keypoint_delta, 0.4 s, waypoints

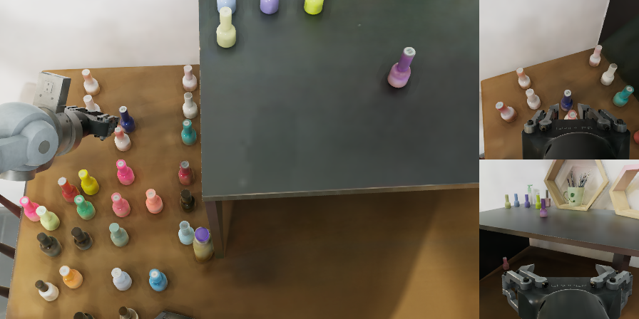R 445 688 226, -40 28 87, 91 -1 42, 102. L -249 877 550, 19 77 61, 95 0 -30, 32. Camera 986, 0 89 46, 100 0 0

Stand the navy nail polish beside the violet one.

L512548542505500500497500502
